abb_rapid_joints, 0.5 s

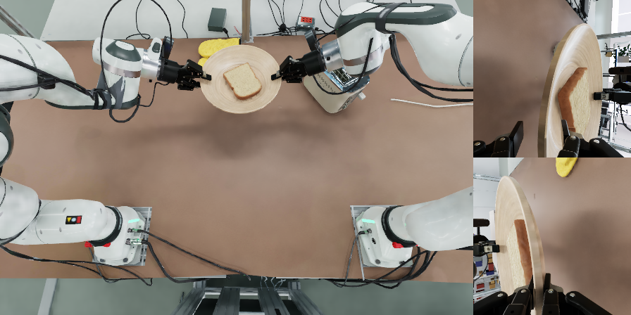R joints 14 13 12 -120 78 130 -30, 516 -99 260, 0 85 -52, -1 -52 -85, 12. L joints 3 9 -23 -128 -80 130 35, 510 159 253, 6 -86 -50, 4 -50 86, 48. Camera -23 27 935, 32 3 -95, 0 -100 -3
T_ROB_R: MoveAbsJ [14.5,12.9,12.2,-119.7,77.8,130.0,-30.1], vmax, fine, tool0;
T_ROB_R: g_MoveTo 12.2;
T_ROB_L: MoveAbsJ [3.1,8.7,-23.4,-127.7,-80.1,130.2,35.3], vmax, fine, tool0;
T_ROB_L: g_MoveTo 48.3;

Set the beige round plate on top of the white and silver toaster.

T_ROB_R: MoveAbsJ [12.0,12.3,9.9,-120.8,77.0,126.7,-31.8], vmax, fine, tool0;
T_ROB_R: g_MoveTo 0.5;
T_ROB_L: MoveAbsJ [8.5,-0.1,-18.1,-131.9,-74.2,119.6,32.9], vmax, fine, tool0;
T_ROB_L: g_MoveTo 75.6;
